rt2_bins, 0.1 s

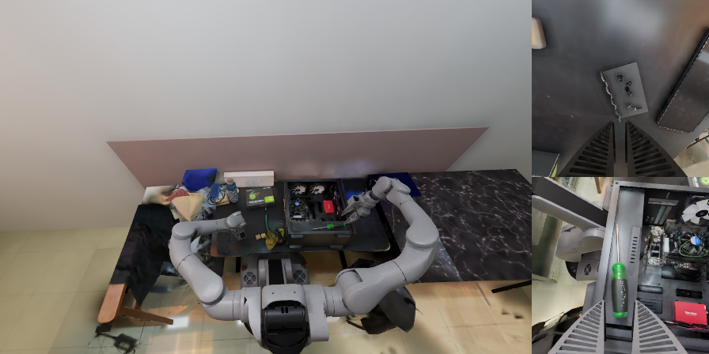R 456 -410 292, -3 35 -94, 100 8 0, 38. L 544 255 53, 34 16 -93, -43 90 0, 15. Camera -103 38 1414, 62 0 -78, -3 -100 -2

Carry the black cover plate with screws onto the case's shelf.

0 128 128 128 128 128 128 170 128 127 127 128 127 140 220
